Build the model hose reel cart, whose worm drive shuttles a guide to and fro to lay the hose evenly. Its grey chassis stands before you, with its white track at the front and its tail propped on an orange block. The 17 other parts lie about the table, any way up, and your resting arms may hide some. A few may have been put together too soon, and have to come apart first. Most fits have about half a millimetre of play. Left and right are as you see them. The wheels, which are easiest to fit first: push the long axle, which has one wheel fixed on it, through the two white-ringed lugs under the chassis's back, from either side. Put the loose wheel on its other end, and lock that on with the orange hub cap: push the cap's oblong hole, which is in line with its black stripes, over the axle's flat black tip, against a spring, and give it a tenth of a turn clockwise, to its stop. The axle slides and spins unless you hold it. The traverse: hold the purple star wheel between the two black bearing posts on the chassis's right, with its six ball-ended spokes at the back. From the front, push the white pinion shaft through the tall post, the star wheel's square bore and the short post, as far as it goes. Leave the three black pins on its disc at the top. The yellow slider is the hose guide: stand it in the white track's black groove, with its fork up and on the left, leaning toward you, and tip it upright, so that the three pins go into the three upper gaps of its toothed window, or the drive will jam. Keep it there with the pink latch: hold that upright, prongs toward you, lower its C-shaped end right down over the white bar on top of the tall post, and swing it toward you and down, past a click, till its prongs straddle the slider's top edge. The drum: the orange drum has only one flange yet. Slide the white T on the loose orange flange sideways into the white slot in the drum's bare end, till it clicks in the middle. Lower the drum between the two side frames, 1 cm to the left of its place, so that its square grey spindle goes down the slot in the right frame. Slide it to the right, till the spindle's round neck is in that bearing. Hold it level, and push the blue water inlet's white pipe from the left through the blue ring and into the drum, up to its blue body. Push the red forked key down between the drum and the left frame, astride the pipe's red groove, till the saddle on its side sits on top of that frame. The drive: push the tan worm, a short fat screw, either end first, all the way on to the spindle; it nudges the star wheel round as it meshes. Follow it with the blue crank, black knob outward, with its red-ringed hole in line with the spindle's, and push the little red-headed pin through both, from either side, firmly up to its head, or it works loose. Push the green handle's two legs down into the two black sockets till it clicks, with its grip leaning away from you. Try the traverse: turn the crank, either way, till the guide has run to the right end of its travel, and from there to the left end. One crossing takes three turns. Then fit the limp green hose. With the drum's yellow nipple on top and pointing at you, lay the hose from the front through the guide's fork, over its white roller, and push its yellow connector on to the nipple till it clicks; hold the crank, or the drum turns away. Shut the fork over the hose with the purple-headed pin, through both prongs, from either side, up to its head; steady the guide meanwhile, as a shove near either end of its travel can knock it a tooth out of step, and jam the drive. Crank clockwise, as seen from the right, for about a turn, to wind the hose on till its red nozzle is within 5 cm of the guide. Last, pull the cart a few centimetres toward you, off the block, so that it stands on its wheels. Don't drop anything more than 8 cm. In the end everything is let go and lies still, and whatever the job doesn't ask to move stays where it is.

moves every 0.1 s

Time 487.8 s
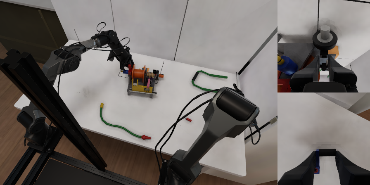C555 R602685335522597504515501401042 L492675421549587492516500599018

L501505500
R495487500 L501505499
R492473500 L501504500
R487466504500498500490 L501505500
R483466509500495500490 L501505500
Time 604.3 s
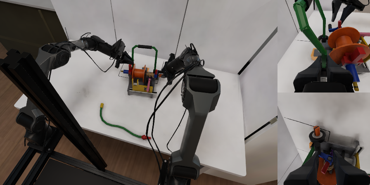C555 R533667401466587536484532407031 L492665420587548486484501401010

R502491512503499502500 L501504498
R502491511503499502500 L501504498
R502490511503499502500 L501504498
R502490511503499502500 L501504498
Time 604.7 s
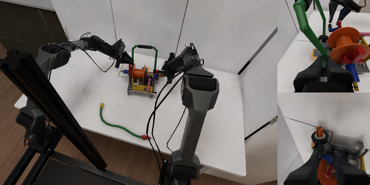C555 R533668404464586536484532407031 L492665420587548486484501401010

R502490508503499502500 L501504498
R502489505503499502500 L501504498
R502488503 L501504498
R502488503 L501504498
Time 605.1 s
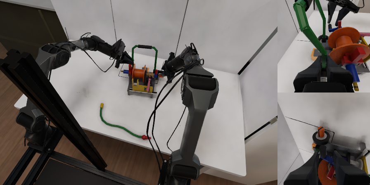C555 R533669405463586536485533407031 L492665420587548486484501401010

R502488503 L501504498
R502488503 L501504498
R501489502 L501504498
R501491502 L501504498
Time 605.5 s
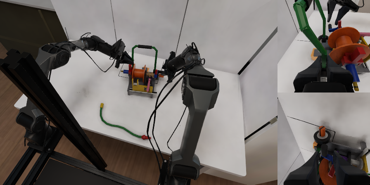C555 R533668405462585537485533407031 L492665420587548486484501401010

R500493501 L501504498
R500495501 L501504498
R500498500 L501504498
L501504498
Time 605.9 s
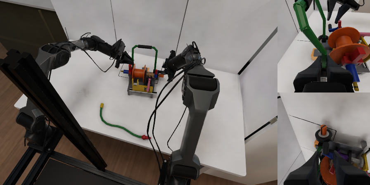C555 R533666406462585538485534407031 L492665420587548486484501401010

L501504498
L501504498
L501504498
R497505502 L501504498
R494509504 L501504498
R492512505 L501504498
R493512505 L501504498
R493512505 L501504498
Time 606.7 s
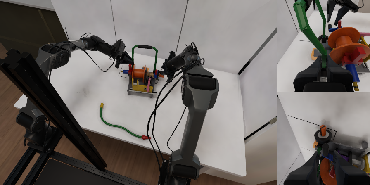C555 R532668406462585537484534407031 L492665420587548486484501401010

R493512505 L501504498
R493512506 L501504498
R493512506 L501504498
R493512506 L501504498
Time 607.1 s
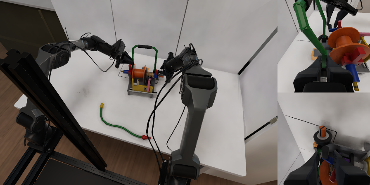C555 R531671407462585537484534407031 L492665420587548486484501401010

R494510505 L501504498
R496507504 L501504498
R497505503 L501504498
R497504503 L501504498
R497504503 L501504498
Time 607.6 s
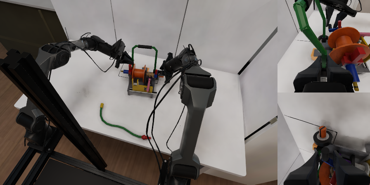C555 R531672408462585537484534407031 L492665420587548486484501401010

R497504503500500499468 L501504498
R497504502500500500468 L501504498
R498503501500500500482 L501504498
R498501500500500500485 L501504498
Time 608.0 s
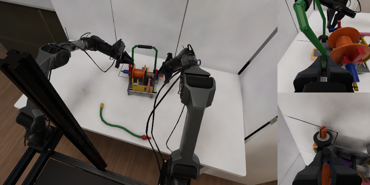C555 R530672408462585538485534407015 L492665420587548486484501401010

R499501500500500500485 L501504498
R499501500500500500485 L501504498
L501504498
L501504498
L501504498
L501504498
L501504498
L501504498
L501504498
L501504498
R499507498 L501504498
R498514495 L501504498
R498518491 L501504498
R497519488 L501504498
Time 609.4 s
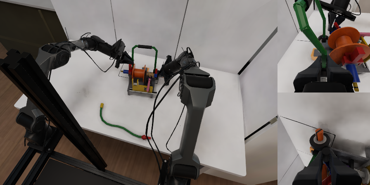C555 R530676406463585537485534407015 L492665420587548486484501401010

R496516483 L501504498
R496514479 L501503498
R495511474 L501503498
R494506472 L501504498
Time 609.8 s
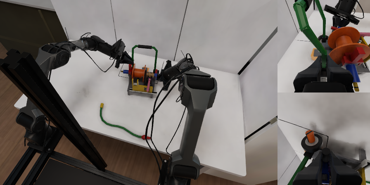C555 R529679401463584540483536408015 L492665420587548486484501401010

R494500471 L501503498
R494495471498497500490 L501504498
R495488474498497500490 L501504498
R496483477498497500490 L501503498
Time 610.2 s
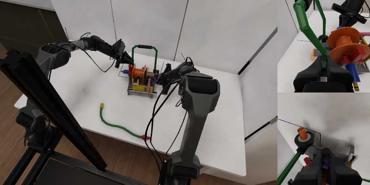C555 R528677394464584540482536408015 L492665420587548486484501401010

R496479482498497500490 L501504498
R497475485498497501490 L501503498
R498472491498498501490 L501503498
R498470496 L501504498
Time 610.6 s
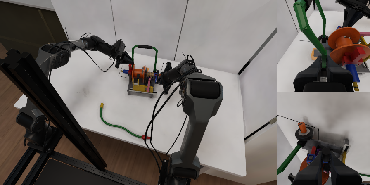C555 R527672391464585539483535408015 L492665420587548486484501401010

R500471503 L501504498
R502471509 L501504498
R504473516 L501503498
R505475521 L501503498
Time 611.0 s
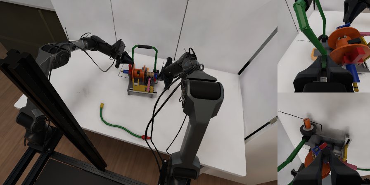C555 R528664393463586535486533406015 L492665420587548486484501401010

R505481525 L501503498
R506488527 L501503498
R506498525 L501503498
R505504521 L501503498
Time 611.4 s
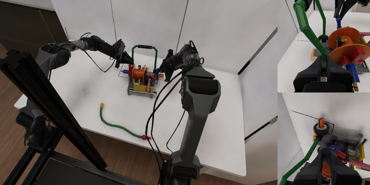C555 R529662403463585539485536408015 L492665420587548486484501401010

R505508518 L501503498
R505511517 L501503498
R504514513 L501503498
R504515509 L501504498
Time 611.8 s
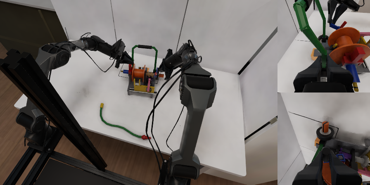C555 R530666408463585537486534407015 L492665420587548486484501401010

R504511506 L501503498
R503509504 L501503498
R503508502 L501503498
R503507501 L501504498
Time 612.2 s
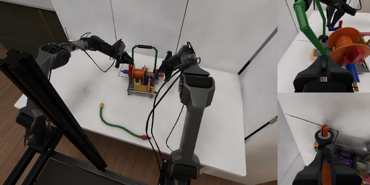C555 R530670409463586536486533407015 L492665420587548486484501401010

R503507501 L501504498
R503506501 L501503498
R503505500 L501503498
R502505499501502501490 L501503498
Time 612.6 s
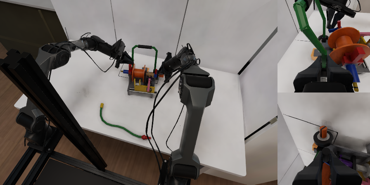C555 R530672408463585536486533407015 L492665420587548486484501401010

R503502499 L501504498
R503498500 L501504498
R503495501 L501503498
R503495501 L501503498
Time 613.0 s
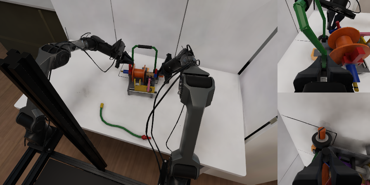C555 R530674408463585536486533407015 L492665420587548486484501401010

R503495501 L501503498
R503495501 L501503498
R503495501 L501504498
R502496501 L501504498
R501497500 L501503498
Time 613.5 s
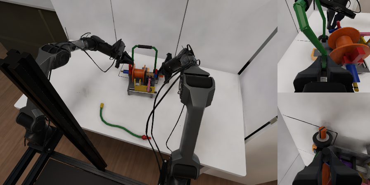C555 R530673408462585537485534407015 L492665420587548486484501401010

R500498500 L501503498
L501504498
L501504498
L501503498
R499507497 L501503498
R498515495 L501504498
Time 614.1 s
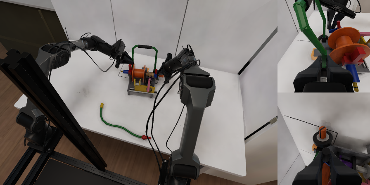C555 R530673408463585537485534407015 L492665420587548486484501401010

R497519491 L501504498
R497521487 L501503498
R496520481 L501503498
R495518477 L501503498
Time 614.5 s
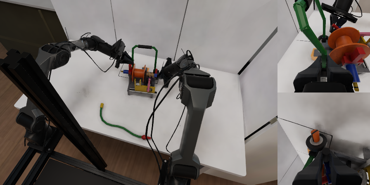C555 R529678404463584539482535408015 L492665420587548486484501401010

R494512474 L501504498
R494507473499497499490 L501503498
R494501473499497499490 L501504498
R494496474499497499490 L501504498
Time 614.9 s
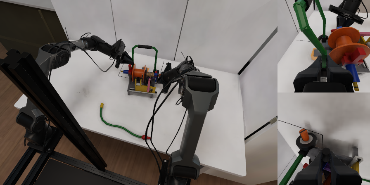C555 R528679397463584539482535408015 L492665420587548486484501401010

R494491477499497499490 L501503498
R495487479499497499490 L501503498
R496483484499497499490 L501504498
R496480488499497499490 L501504498
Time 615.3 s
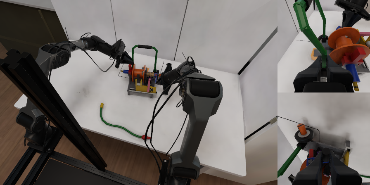C555 R527673391463584540482536408015 L492665420587548486484501401010

R497478493498497499490 L501503498
R498477498498497500490 L501504498
R499478504498497500490 L501504498
R501479508 L501504498
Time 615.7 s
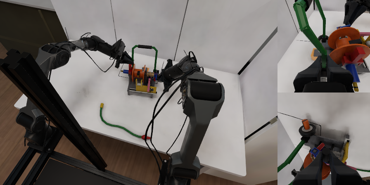C555 R527667391463585538483534408015 L492665420587548486484501401010

R502481514 L501503498
R503484517 L501503498
R503492518 L501504498
R503498518497498499490 L501503498
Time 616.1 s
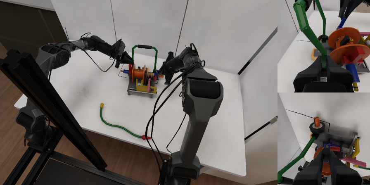C555 R529661397463584539484536408015 L492665420587548486484501401010

R503502520 L501503498
R503505521 L501504498
R503510521 L501504498
R503514520500500500490 L501503498
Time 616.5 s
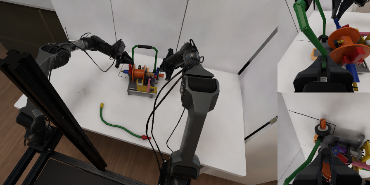C555 R530662404463585537485534407015 L492665420587548486484501401010

R503518517 L501503498
R502521514 L501504498
R501524511 L501504498
R500527507 L501503498
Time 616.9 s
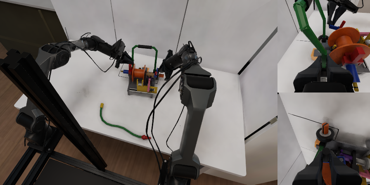C555 R530667408463585538484534407015 L492665420587548486484501401010

R500528501 L501503498
R499529497 L501504498
R498527491 L501504498
R497524488 L501504498
